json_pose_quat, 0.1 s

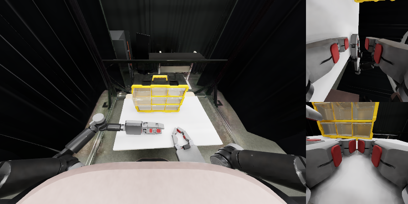R 371 -189 23, 97 23 -5, 23 -97 0, 9. L 350 -71 56, 2 -99 -15, 0 -15 99, 60. Base. Camera 78 -1 673, 66 -1 -75, -1 -100 0
{"right": {"position": [0.371, -0.189, 0.023], "rotation": [0.077, -0.720, -0.085, -0.685], "gripper": 0.009}, "left": {"position": [0.350, -0.071, 0.056], "rotation": [0.651, 0.759, 0.008, 0.009], "gripper": 0.060}, "base": [0.000, 0.000, 0.000]}

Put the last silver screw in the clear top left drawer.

{"right": {"position": [0.371, -0.189, 0.024], "rotation": [0.078, -0.720, -0.086, -0.684]}, "base": [0.000, 0.000, 0.001]}
